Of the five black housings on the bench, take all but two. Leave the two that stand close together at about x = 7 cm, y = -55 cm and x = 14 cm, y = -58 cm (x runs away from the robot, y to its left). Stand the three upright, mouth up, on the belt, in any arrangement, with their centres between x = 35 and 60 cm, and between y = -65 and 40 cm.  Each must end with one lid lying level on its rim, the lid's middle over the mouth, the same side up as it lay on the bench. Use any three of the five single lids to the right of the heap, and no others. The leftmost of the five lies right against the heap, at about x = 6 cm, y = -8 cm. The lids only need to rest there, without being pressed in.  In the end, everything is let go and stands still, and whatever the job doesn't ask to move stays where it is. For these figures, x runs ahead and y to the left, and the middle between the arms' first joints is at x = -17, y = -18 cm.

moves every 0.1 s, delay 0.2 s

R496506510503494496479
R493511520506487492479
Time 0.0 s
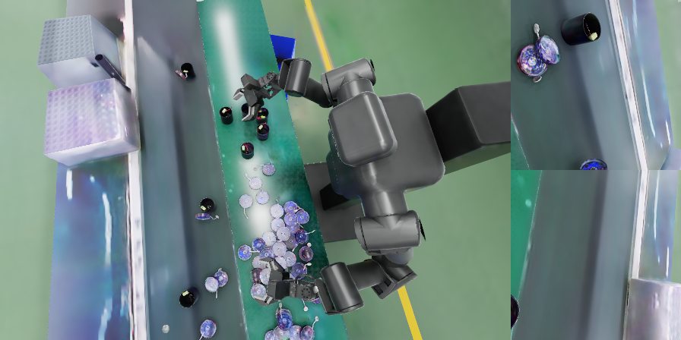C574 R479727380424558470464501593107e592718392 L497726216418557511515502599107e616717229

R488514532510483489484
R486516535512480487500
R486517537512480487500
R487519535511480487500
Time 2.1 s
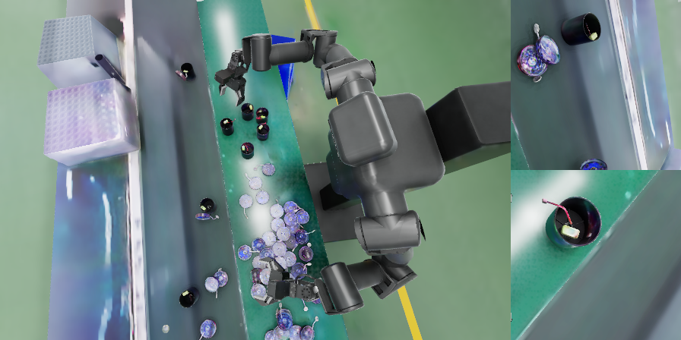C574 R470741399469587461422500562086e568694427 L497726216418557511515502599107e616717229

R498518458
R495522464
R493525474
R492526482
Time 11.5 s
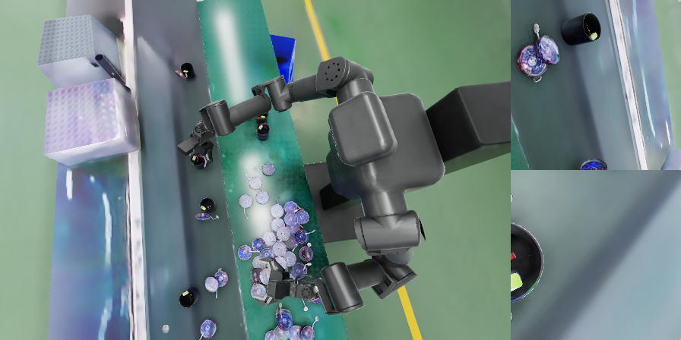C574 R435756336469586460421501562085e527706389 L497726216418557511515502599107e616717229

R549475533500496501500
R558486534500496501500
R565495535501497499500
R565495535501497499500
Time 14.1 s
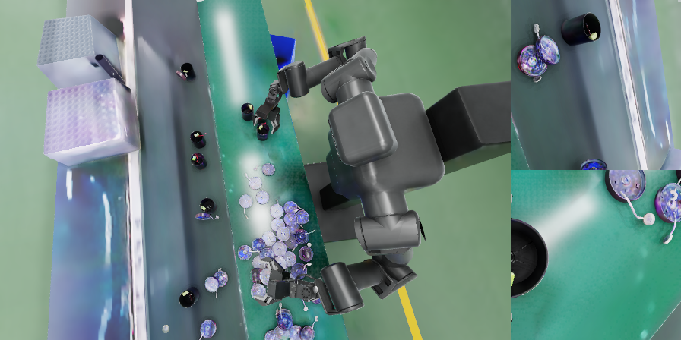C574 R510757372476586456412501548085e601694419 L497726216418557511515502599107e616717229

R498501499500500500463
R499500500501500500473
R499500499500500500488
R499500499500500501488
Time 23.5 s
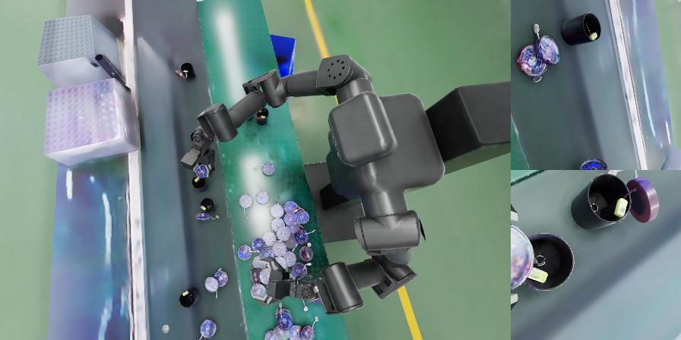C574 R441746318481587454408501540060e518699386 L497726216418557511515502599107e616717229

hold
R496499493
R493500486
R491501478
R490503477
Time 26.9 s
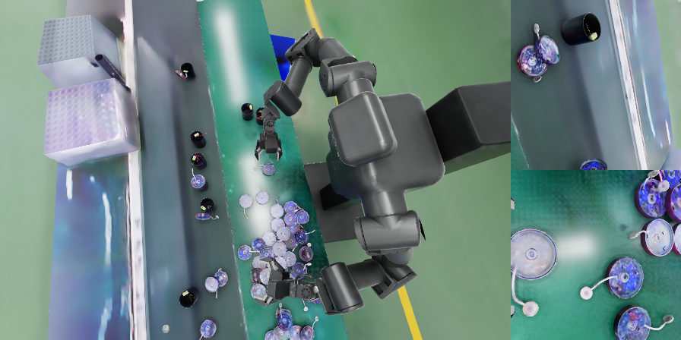C574 R516751335502587450400500497077e561691427 L497726216418557511515502599107e616717229

hold
hold
R500509494
R500518488
R501524484
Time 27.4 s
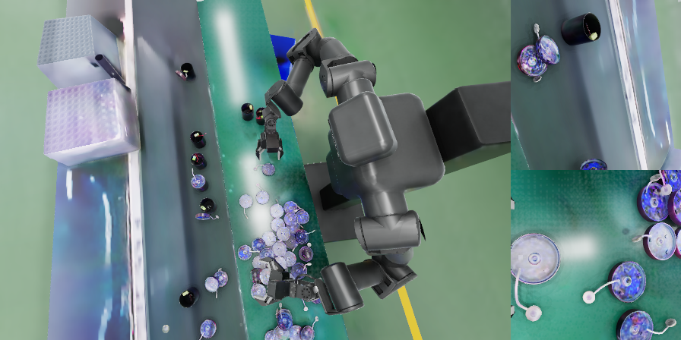C574 R516753334501587450400500497077e562693426 L497726216418557511515502599107e616717229

R500526482
R500523484
R500519487
R499513492
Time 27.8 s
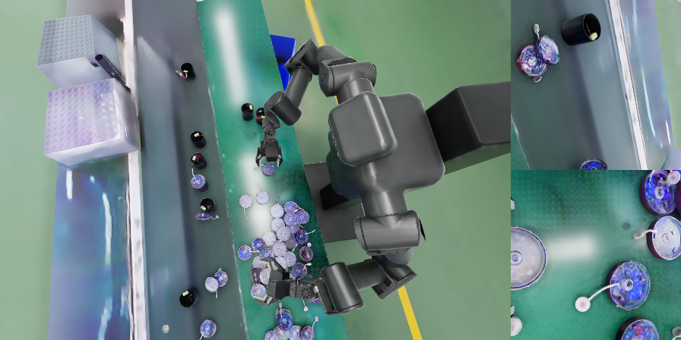C574 R516762327502586450400501497077e561699422 L497726216418557511515502599107e616717229

R500508494
R499504497500500501471
R499502499500500501471
R499501500500500500480
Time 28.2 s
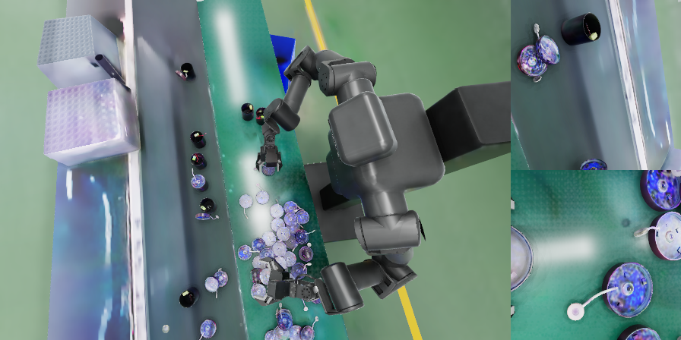C574 R516766325502586450400500497068e560702419 L497726216418557511515502599107e616717229

R500501500500500500489
R500500500500500500489
R500500500500500500489
R499489500500502500490
R498478500500504500490
R481467503500508501490
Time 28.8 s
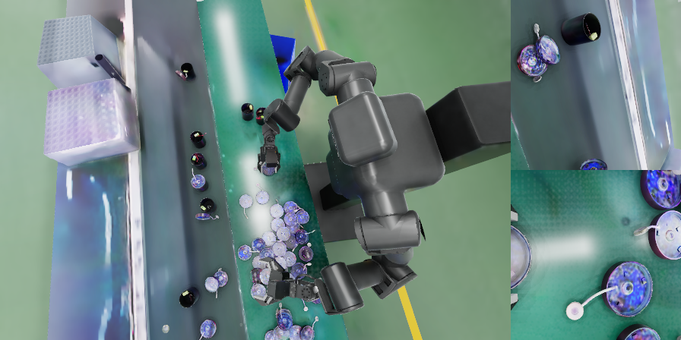C574 R516765325501587450400501498060e559702419 L497726216418557511515502599107e616717229

R467462507500510500490
R447469511499512502490
R437479513499513502490
R434486516500514501490
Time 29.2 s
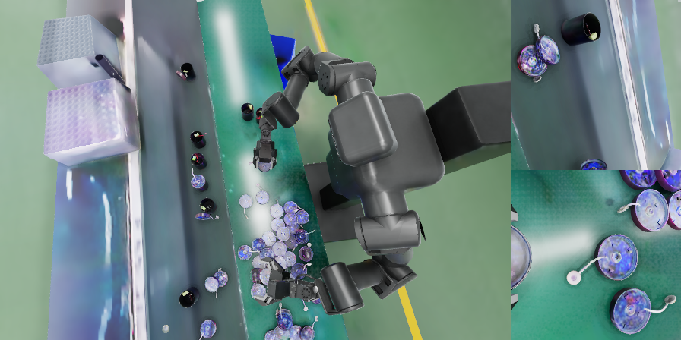C574 R505753327495587450401501511060e555703417 L497726216418557511515502599107e616717229

R432486516500513501490
R433487516500513501490
R433487516500514501490
R434489515500513501490
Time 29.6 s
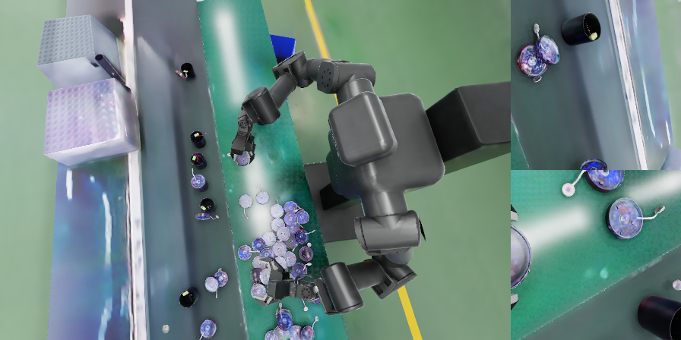C574 R478749334486587452405501530060e545704411 L497726216418557511515502599107e616717229

R433490516500513501490
R438493515500512501490
R443495513499511501490
R458497509499509500490
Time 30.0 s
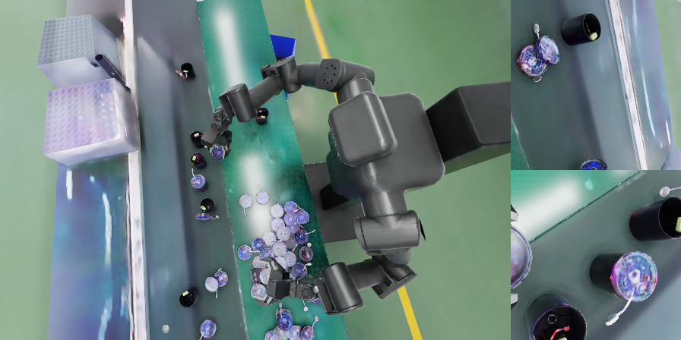C574 R452746341477587456412500547060e533702404 L497726216418557511515502599107e616717229

R469498507500506500490
R484498503
R495498501
hold
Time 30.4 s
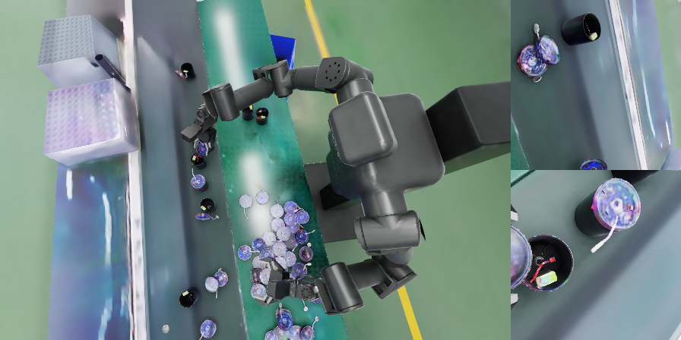C574 R439746344473587458416500555060e526701399 L497726216418557511515502599107e616717229

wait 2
R495500494
R491500487
R487501481
R485502479
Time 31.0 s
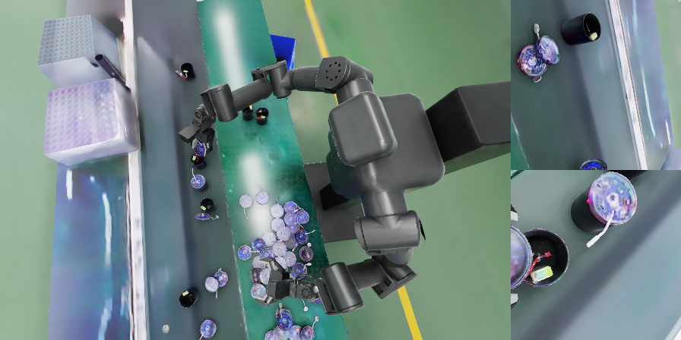C574 R438746341473587458416501555060e524700396 L497726216418557511515502599107e616717229

R488507484
R492511490
R497511497
R499508499
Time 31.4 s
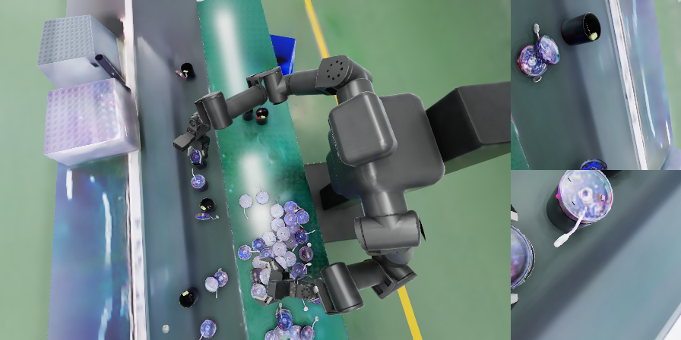C574 R433749334473586458416500555060e521700390 L497726216418557511515502599107e616717229

R500505500500501500518
R500503500500501500518
R500501501500500500514
hold
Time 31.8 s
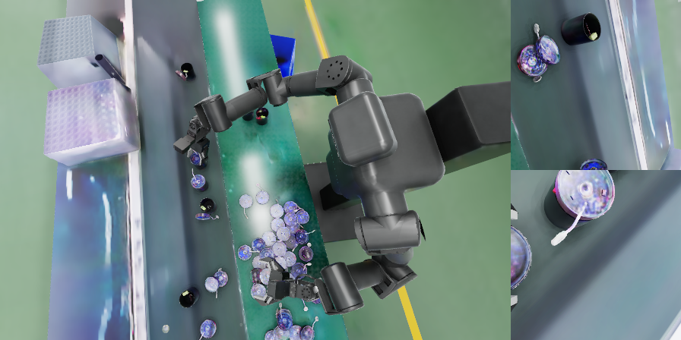C574 R433751334473586458416500555073e521701389 L497726216418557511515502599107e616717229

hold
R500500502
hold
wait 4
R507493502
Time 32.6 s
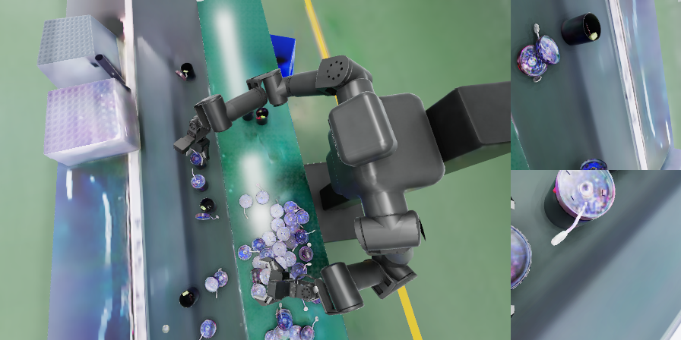C574 R433751334473586458416500555077e521701390 L497726216418557511515502599107e616717229

R514486503499499500500
R531488493498496501500
R546495484498495502500
R557503475497494501500
R560506473497494501500
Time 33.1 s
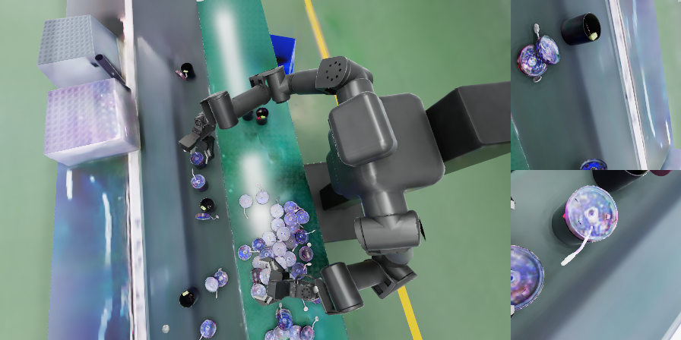C574 R444746332473585456414500552077e527704394 L497726216418557511515502599107e616717229

R561507472497494501500
R561507472497494501500
R561506472497494501500
R562506470497494500500
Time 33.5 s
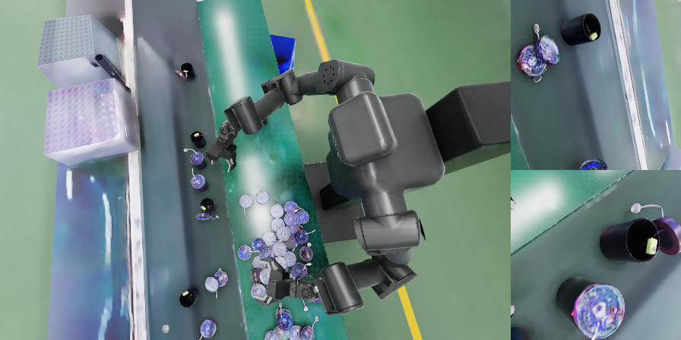C574 R468748321475583450410500545077e540712396 L497726216418557511515502599107e616717229

R563507470497494500500
R563506470496494501500
R560506472496494500500
R557505473497494500500
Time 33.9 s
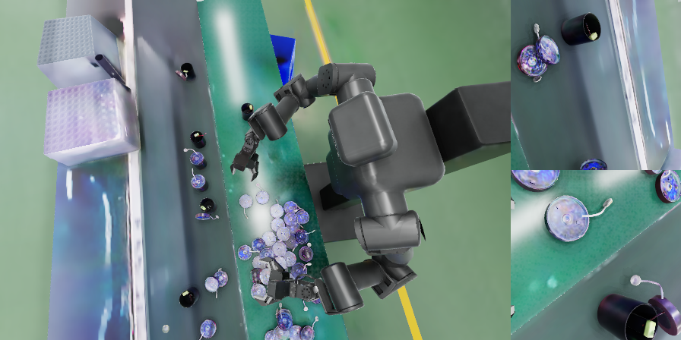C574 R492751311477581446407499538077e553717396 L497726216418557511515502599107e616717229

R542503479498496500500
R532503484498497499500
R515501492
R507500495
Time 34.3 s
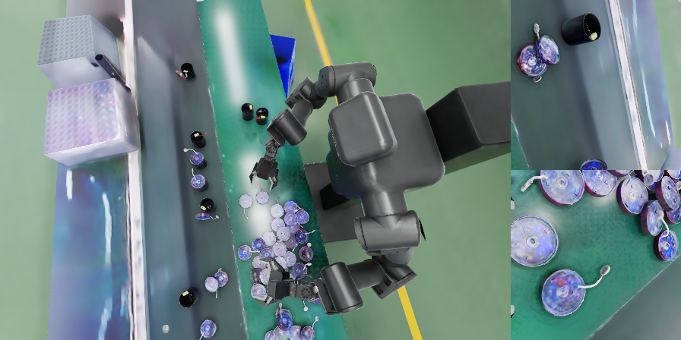C574 R509752303480579442405500533077e562719395 L497726216418557511515502599107e616717229

R501499498
R501499498
R501499498
R501499498
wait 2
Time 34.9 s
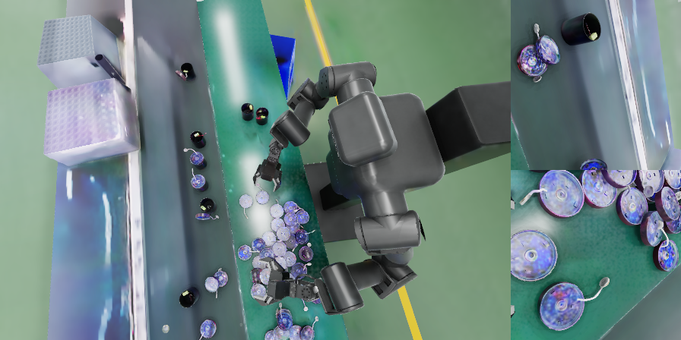C574 R510752302481579442405500532077e564720394 L497726216418557511515502599107e616717229

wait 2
R498508494
R496516488
R496523484
R494525482
R495522484
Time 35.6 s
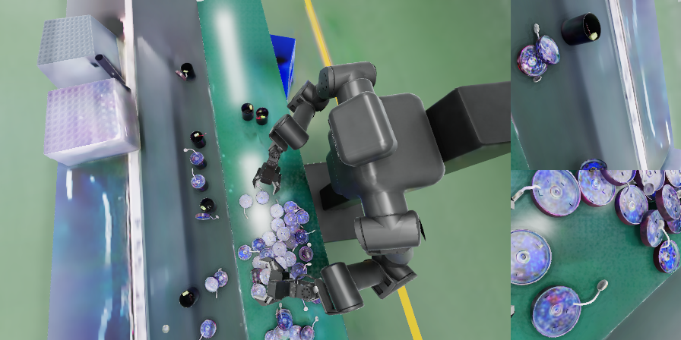C574 R509758297480579441405500532077e564721392 L497726216418557511515502599107e616717229

R496517488
R496511492
R497508495
R497504497500500501472
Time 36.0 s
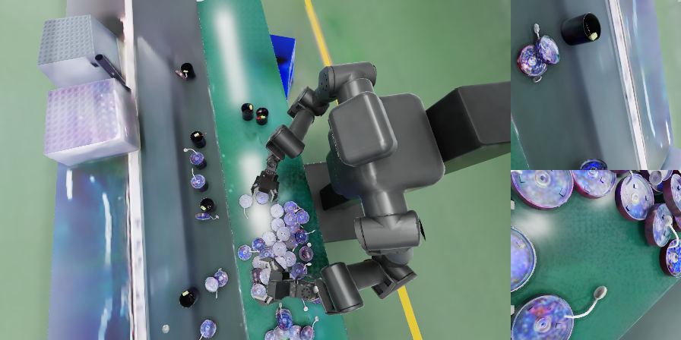C574 R508765292481579441405501532077e564722388 L497726216418557511515502599107e616717229

R498501499500500500472
R499500500500500500480
R499500500500499500489
R499500500500500500489
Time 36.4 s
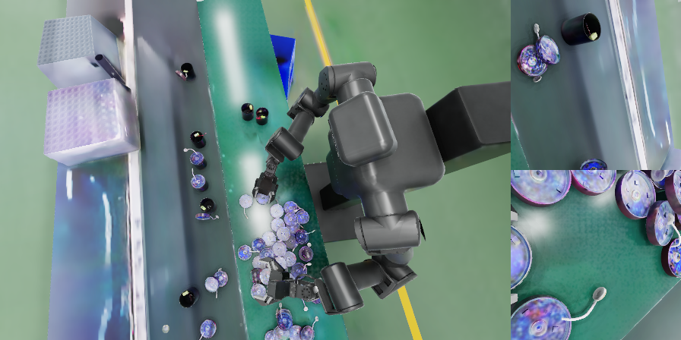C574 R508766291480579441405500532060e564723387 L497726216418557511515502599107e616717229

R499500501500500500489
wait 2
R499489501500501500490
R498478502500502500490
R486467512499504501490
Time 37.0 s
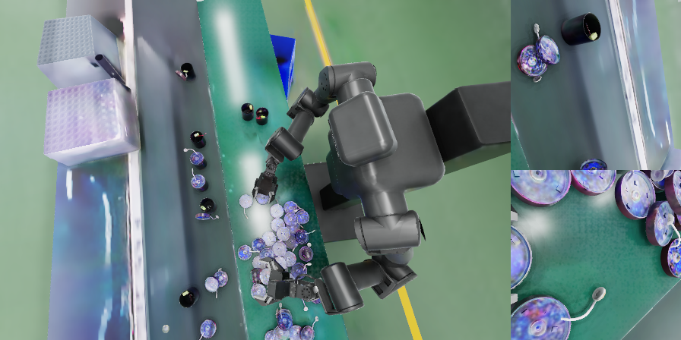C574 R508765292481579442405501532060e563723387 L497726216418557511515502599107e616717229

R475462523499506501490
R463472537500507501490
R457482544500507501490
R453490551501508501490
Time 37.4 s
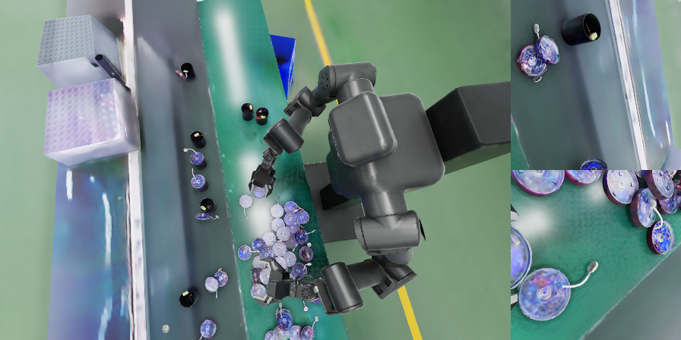C574 R500753300477579442408502538060e560721389 L497726216418557511515502599107e616717229

R454491551500508501490
R454491551500508501490
R455492551501508501490
R454492551501508501490
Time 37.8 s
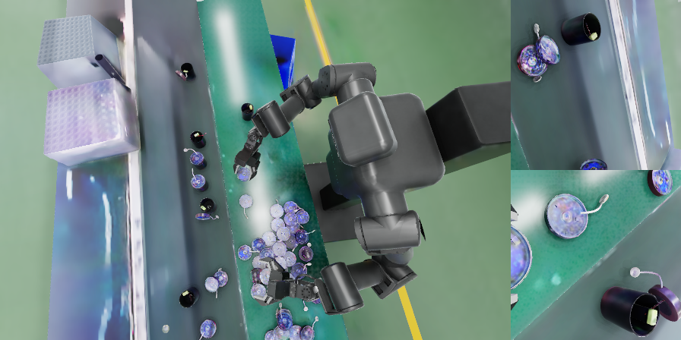C574 R482749320471578445412501548060e556717397 L497726216418557511515502599107e616717229

R454491551500508501490
R454492551500508500490
R455493551501508500490
R454495551501508501490
